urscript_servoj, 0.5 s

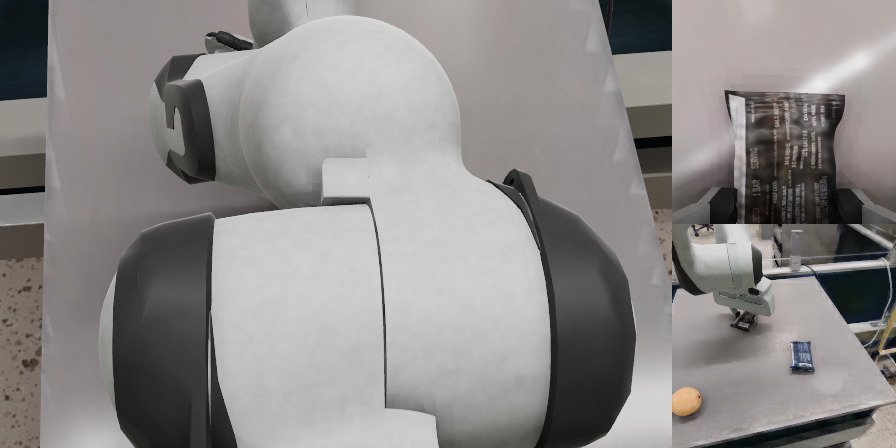R joints 4 47 5 -100 -6 147 79, 645 102 17, -1 0 -100, -36 -93 0, 52. Camera 156 31 908, 41 4 -91, 9 -100 0
servoj([0.0733, 0.8236, 0.0872, -1.7421, -0.1075, 2.5570, 1.3797])
rq_move(86)

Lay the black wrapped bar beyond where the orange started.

servoj([0.0726, 0.8239, 0.0867, -1.7449, -0.1137, 2.5624, 1.3785])
rq_move(109)
